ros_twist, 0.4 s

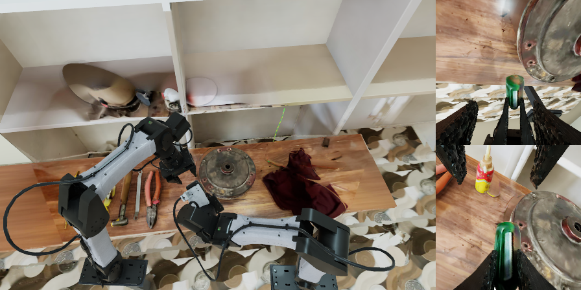R 228 29 121, 82 23 -52, 44 -84 32, 20. L 269 77 166, -10 -34 -94, 41 -87 27, 54. Camera -128 -43 963, 55 2 -83, 4 -100 -1

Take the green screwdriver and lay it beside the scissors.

right_twist: {linear: {x: 0.000, y: 0.001, z: 0.002}, angular: {x: -0.01, y: 0.00, z: -0.02}}
right_gripper: {position: 0.000}
left_twist: {linear: {x: -0.001, y: 0.003, z: -0.002}, angular: {x: 0.02, y: 0.00, z: -0.01}}
left_gripper: {position: 0.054}
